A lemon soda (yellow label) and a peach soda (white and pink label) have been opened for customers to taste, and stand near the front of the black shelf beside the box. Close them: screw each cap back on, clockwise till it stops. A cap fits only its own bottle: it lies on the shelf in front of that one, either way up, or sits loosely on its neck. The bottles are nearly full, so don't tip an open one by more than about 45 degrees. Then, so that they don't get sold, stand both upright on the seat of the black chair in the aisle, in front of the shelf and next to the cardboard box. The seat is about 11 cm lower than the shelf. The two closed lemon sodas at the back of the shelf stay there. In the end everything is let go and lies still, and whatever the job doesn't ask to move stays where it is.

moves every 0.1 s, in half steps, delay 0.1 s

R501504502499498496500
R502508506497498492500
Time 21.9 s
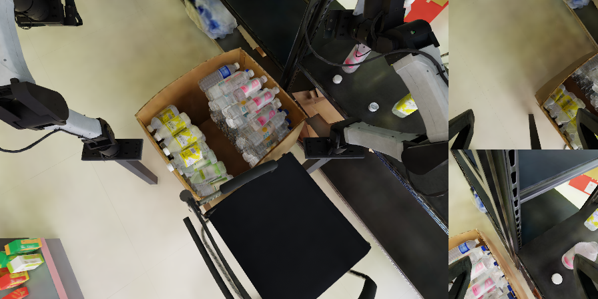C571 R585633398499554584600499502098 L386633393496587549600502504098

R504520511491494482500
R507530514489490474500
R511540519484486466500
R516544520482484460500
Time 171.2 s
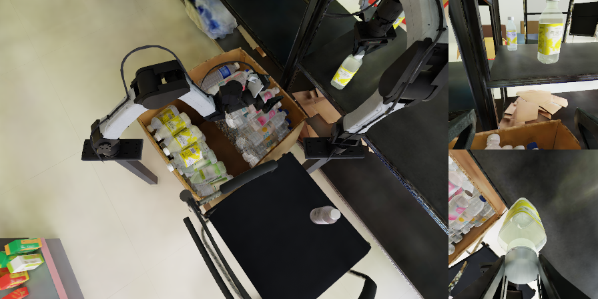C571 R605659390502600500599498510031 L547690380590504544544499410095

R432518492492464503500
R442518493492468503500
R438518492492466503500
R432520492492464503500
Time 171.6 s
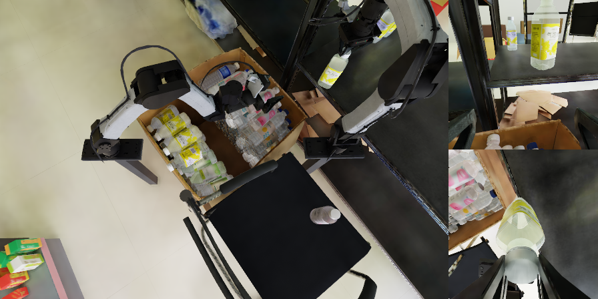C571 R596659391502600500597498526031 L547690380590504544544499410095

R440520492494470502500
R435522496492468503500
R429524498492464503500
R436524499492468501500
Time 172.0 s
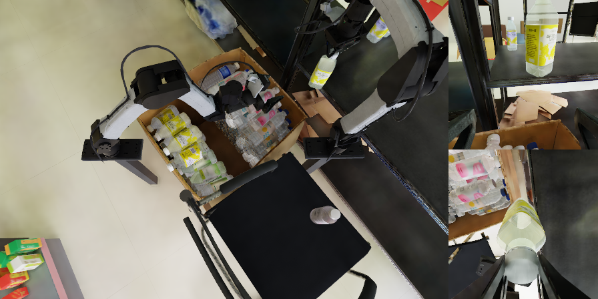C571 R586659389502600501590498543031 L547690380590504544544499410095

R430524499492466501500
R422522502494464500500
R431518503494470502500
R429518498494468502500
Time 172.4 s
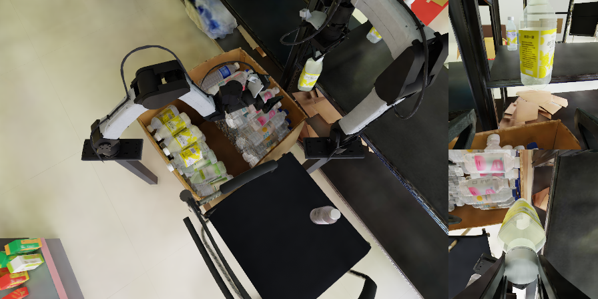C571 R574660388503600501580498561031 L547690380590504544544499410095

R426518490494464500500
R433518490494468500500
R431518484494466500500
R429518481494468500500
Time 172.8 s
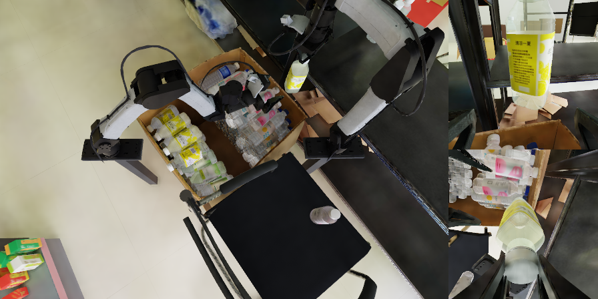C571 R563661386502600501567498574031 L547690380590504544544499410095

R431516478494468500500
R440516481494472500500
R450518484493476498500
R457518486493480498500
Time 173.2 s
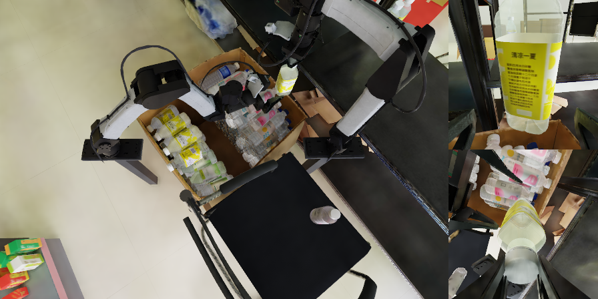C571 R553660382502600502554498584031 L547690380590504544544499410095

R462518488493484498500
R475518494493488498500
R477518495493490498500
R477518495493490498500
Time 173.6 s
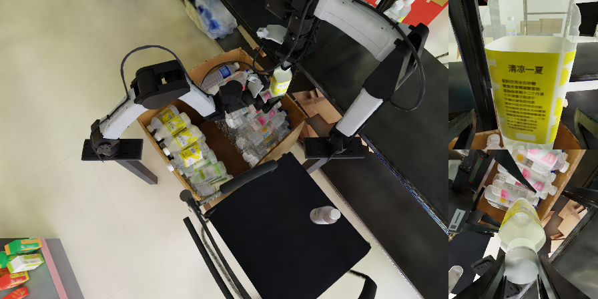C571 R549661380502600502546498589031 L547690380590504544544499410095

R475518494493490498500
R479518495493492498500
R486518496493496498500
R489518500493496498500
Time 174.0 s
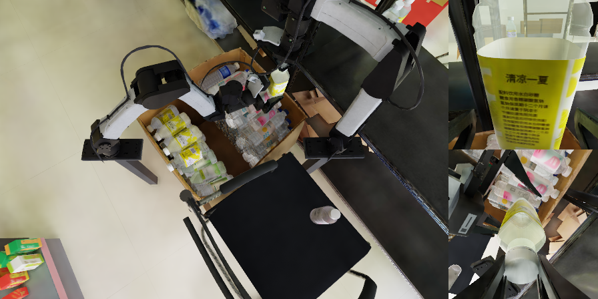C571 R546661379502600502543498590031 L547690380590504544544499410095

R490518501493498498500
R492518501493498498500
R492518501493498498500
R492516501495498498500
R493510498 L500500500500500500495
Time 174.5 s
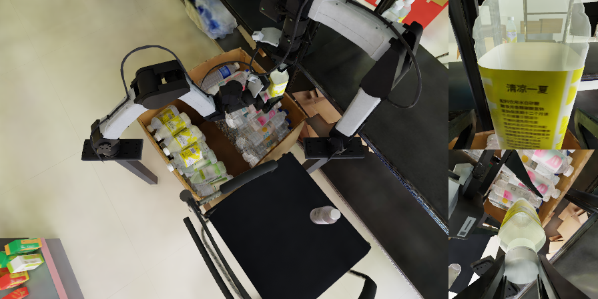C571 R546662379503600501542498591031 L547690380590504544544499410095

R496504499 L500500500500500500495
L500500500500500500490
L500500500500500500490
L500500500500500500490
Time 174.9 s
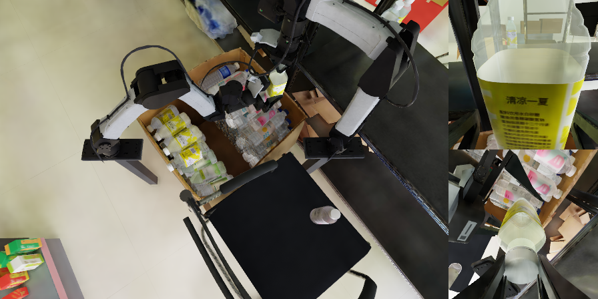C571 R545663379503600499542499591031 L547690380590504544544499410083

L500500500500500500490
L500500500500500500490
L500500500500500500490
L500500500500500500490
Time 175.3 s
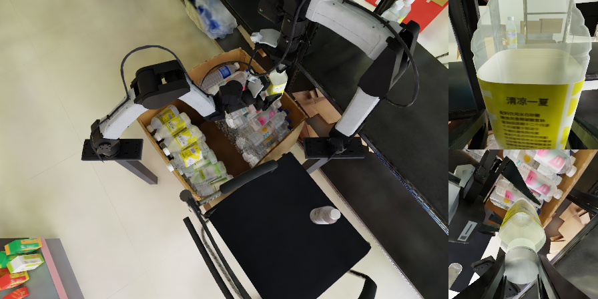C571 R545663379503600499542499591031 L547690380590504544544499410070

L500500500500500500490
L500500500500500500490
L500500500500500500490
L500500500500500500490
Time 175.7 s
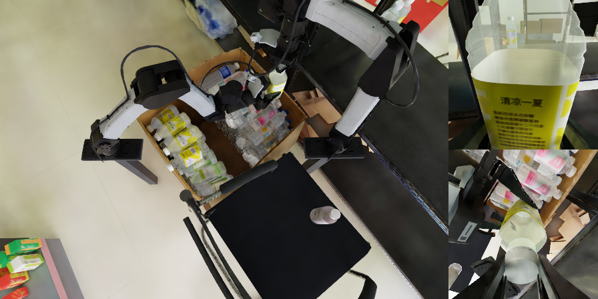C571 R545663379503600500542499591031 L547690380590504544544499410054

L500500500500500500490
L500500500500500500490
L500500500500500500490
L500500500500500500490
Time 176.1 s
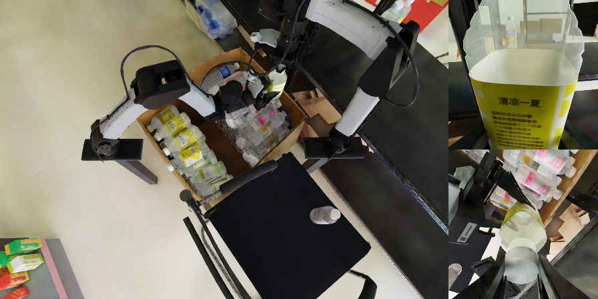C571 R545663379503600500542499591031 L547690380590504544544499410048

L500500500500500500495
L500500500500500500495
L500496500500500500495
L500492500500500500505
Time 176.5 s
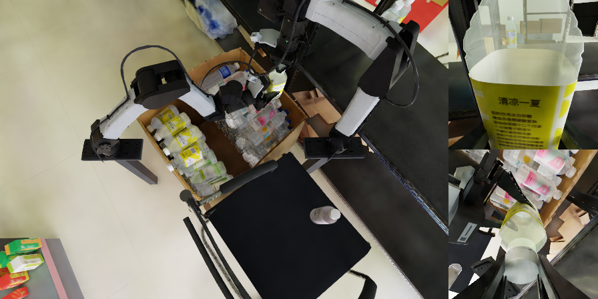C571 R545663379503600500542499591031 L547690380590504544544499410048

R500500500500546500500 L499492503
R500500500500594500500 L498492505
R500500500500634500500 L498492505
R499498498500656500500 L498492505
R499500498499666503500 L498492505
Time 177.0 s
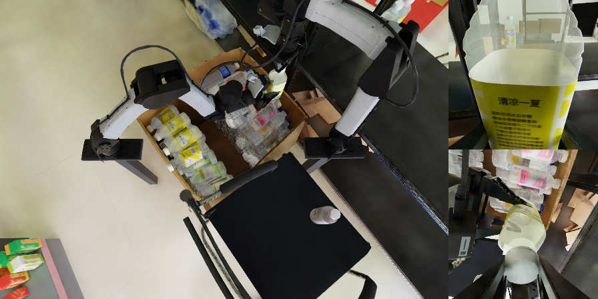C571 R545663379503600500573498569031 L547690380590504543543498410048

R499500498501672502500 L498492505
R499500498499630503500 L496492508
R499500498499588503500 L495492510
R499500498499554503500 L494490513502494499500
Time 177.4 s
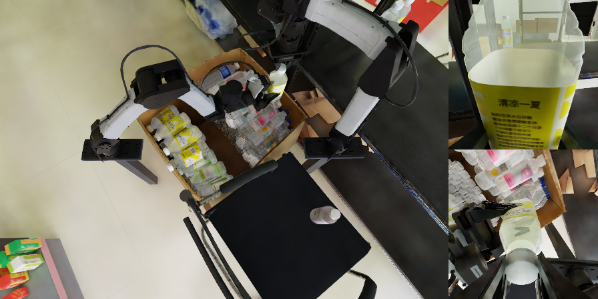C571 R546663379504600499599497512032 L548690379591504541541499409048

R499500498499536503500 L495490510502494499500
R497500499499524503500 L495490510
R497500499499518503500 L496490508
R499498498499512503500 L496490506
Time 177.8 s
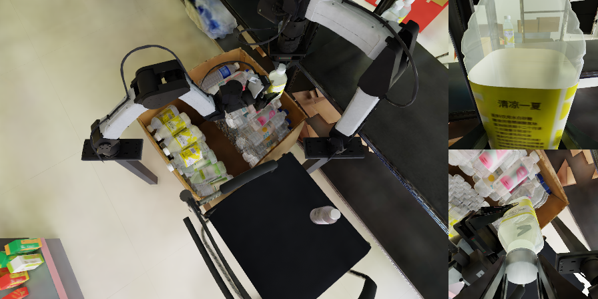C571 R546663379504600499600496496031 L547690379591505542542501409048

R499500498499508503500 L498490505
L498492505
L499492504
L499492503
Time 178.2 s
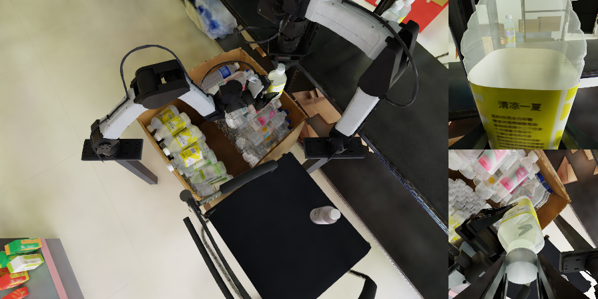C571 R545663379503600499600497492030 L547690380590505543543501410048

L499492504
L499492503
L499492504
L501492502
L501492502
R501500496 L501492504
L501492504
L501492504
L501492502
R501500497498498501490 L501494502499500496540
L501492502499500496540
L503498497502502499531
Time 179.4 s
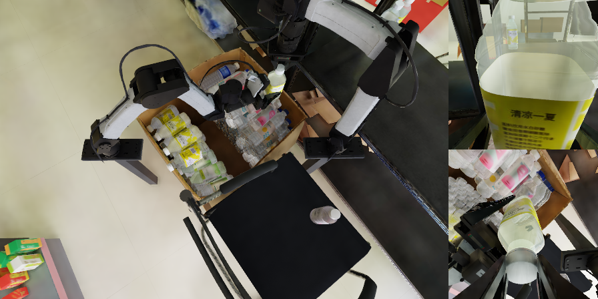C571 R545663378501600497600498492030 L546689382589504545546499411077

R506498504505498496490 L510508480503508503511
R506498506505498496490 L511510477503510503505
R509496507506498494490 L511510477503510503500
R507496508505498496490 L511510477503508503500
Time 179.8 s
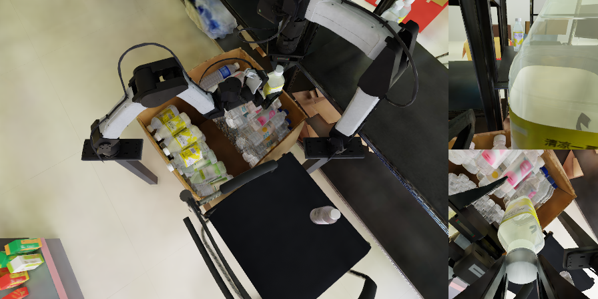C571 R544663378500600496600500491030 L545688383588503548548498412097

R507496508505498496490 L510510480503508503500
R505496509505498496490 L507510485503506503500
R505496507 L506510487501506504500
R502496506 L492510484
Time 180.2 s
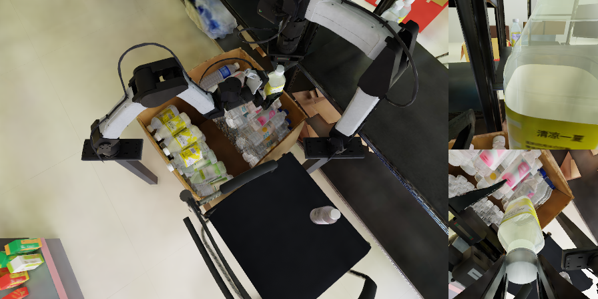C571 R545663378502600497600498492030 L546688382589503546546499411097

R499496504 L479510482
R497496503 L452510472
R496496501 L428508464498500505500
R496496501 L439494471
